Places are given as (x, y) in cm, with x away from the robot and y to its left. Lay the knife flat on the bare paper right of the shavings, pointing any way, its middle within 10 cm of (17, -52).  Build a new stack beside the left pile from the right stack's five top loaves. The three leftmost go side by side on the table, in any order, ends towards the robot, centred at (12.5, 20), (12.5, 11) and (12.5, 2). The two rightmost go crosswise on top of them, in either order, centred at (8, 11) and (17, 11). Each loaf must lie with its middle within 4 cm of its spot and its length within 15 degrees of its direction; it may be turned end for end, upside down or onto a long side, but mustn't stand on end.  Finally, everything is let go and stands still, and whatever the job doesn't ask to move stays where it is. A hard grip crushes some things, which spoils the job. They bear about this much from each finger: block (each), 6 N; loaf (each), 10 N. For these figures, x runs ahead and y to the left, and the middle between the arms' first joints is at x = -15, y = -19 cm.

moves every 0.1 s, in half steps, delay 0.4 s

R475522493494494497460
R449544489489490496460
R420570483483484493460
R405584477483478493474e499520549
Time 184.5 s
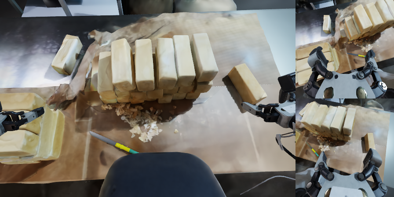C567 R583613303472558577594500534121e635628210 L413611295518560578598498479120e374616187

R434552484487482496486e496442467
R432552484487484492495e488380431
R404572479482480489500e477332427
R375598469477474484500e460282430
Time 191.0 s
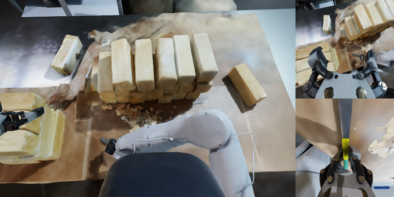C567 R485723269500600499541501591017e547614279 L413611295518560578598498479120e374616187

hold
hold
R533494506498494500490
R565490512498492500490
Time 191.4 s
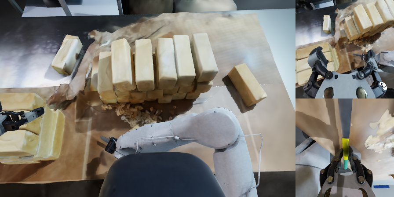C567 R485719269500600500542500591017e551611279 L413611295518560578598498479120e374616187

R601484524500492500490
R617480525502488500490
R627482529502490500490
R625486527500490500490e623480473
R627490527500490498490e624492465
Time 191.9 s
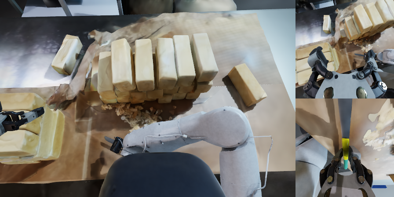C567 R497717271500600498536502593017e561608279 L413611295518560578598498479120e374616187

R628496523500490500490
R628500525500490500490
R627502527500492500490
R625502527500492500490
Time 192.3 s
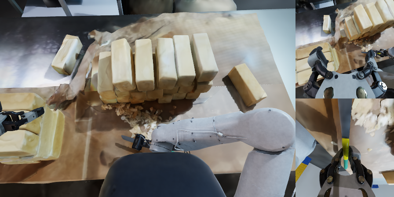C567 R522714277500600499527501596017e583603273 L413611295518560578598498479120e374616187

R626502525500492500490e606526421
R625502527502492500490e603538415
R623504526500494502490
R625502527500494502490
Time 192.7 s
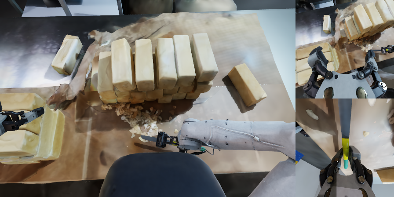C567 R552715283501600498516501599017e607604259 L413611295518560578598498479120e374616187

R627502529502492500490
R611508526502494500490e552560424
R595512525502496502490e540562438
R572524519
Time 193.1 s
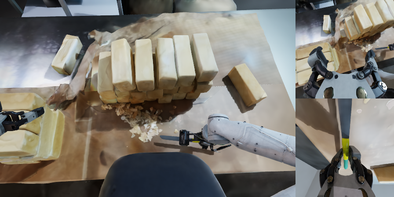C567 R575716287501600498508502600017e622610245 L413611295518560578598498479120e374616187

R554532514502498502490
R535536506
R522538502
R512532500
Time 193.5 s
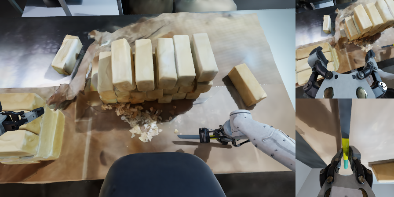C567 R595719292501600499503501600017e631620233 L413611295518560578598498479120e374616187

R508528499e492488521
R504514501e493484517
R506504499
hold
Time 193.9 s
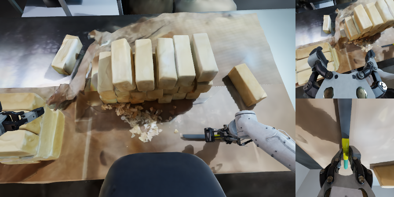C567 R600726293500600499501501600017e632623232 L413611295518560578598498479120e374616187

hold
R500500500500498498532 L513508517496498501500
R500498500500498498532 L527516531491496503500
R500498500500500500524 L549526554486496501500
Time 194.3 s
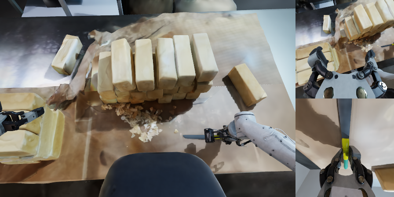C567 R600728293500600499502501600017e631622234 L413611295518560578598498479120e374616189

R500496500500500500506 L561530568482494501500
R500476500e496476499 L595530584480498500500
R500458500e496468491 L583536602474486508500e543404624
R499426504 L598550619466484510500e566388644
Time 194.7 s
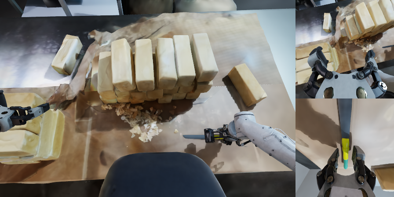C567 R601728293500600499501501600047e631621234 L415615301511566575599499486120e372618202

R499404504 L601552628465482514500e591386650
R494378513505510505500 L592550620467482512500e607406637
R489364516506518511500 L581544604472484507500
R488376522507526518500 L576542599473486503500
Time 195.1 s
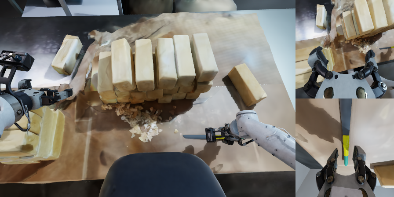C567 R601720292500600497501503600048e630615232 L431622317511576564599495489120e378615230

R486394522508532522500 L580550600473488501500
R486404522508536524500 L574554597478488500500
R484406521510536524500 L573560592482490501500
R486408520512534523500 L561558580490492500500e633512550
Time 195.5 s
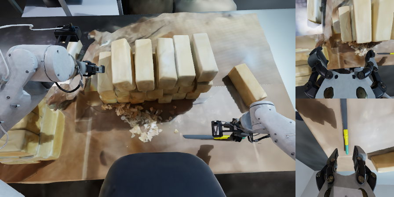C567 R597695294490600499513502599048e628605224 L450631340500588547600500500120e399601255

R484408520512534523500 L553554566494494499500e624520535
R484406520514536523500 L532540557
R486408520516536521500e494492444 L532538546
R483410517519534520500e498504443 L518522526
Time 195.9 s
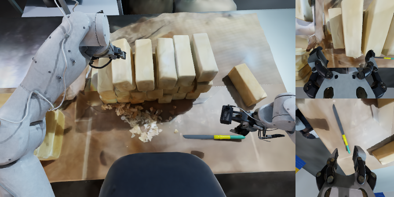C567 R593677297473596510538501593048e624595216 L466642358499594535600499506120e426601270

R477410516518532522500 L505510507
R479408515519534520500 L496500501
R483408515521534518500
R481410513521534516500 Le509494497
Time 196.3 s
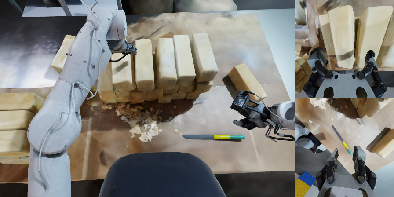C567 R589658302462588529561500579048e621591206 L472649367497594534600500507120e444605274

R479410515522534514500 Le509494497
R479418513522530512500e485502457 L493496503
R482424511521526510500e488506463
R482438507517520507500 L504502499
